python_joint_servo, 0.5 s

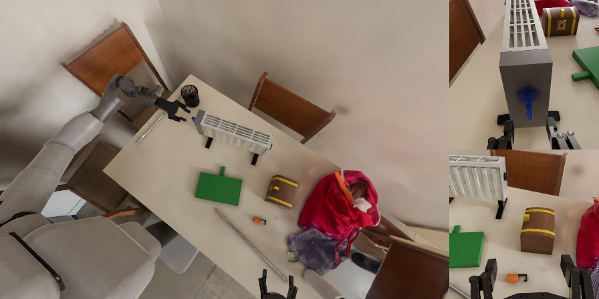R joints -49 18 71 -121 37 22 69, 256 -432 266, 88 38 -29, 41 -91 3, 72. L joints -42 43 34 -61 -34 4 -74, 539 189 167, 25 -91 -33, -96 -26 -1, 38. Camera 353 -161 871, 22 16 -96, 58 -81 0
right.servo_j([-0.858, 0.316, 1.240, -2.111, 0.637, 0.382, 1.196])
right.gripper.move(0.072)
left.servo_j([-0.738, 0.746, 0.586, -1.056, -0.586, 0.078, -1.298])
left.gripper.move(0.038)

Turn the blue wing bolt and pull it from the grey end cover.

left.servo_j([-0.757, 0.724, 0.617, -1.094, -0.547, 0.139, -1.252])
left.gripper.move(0.031)
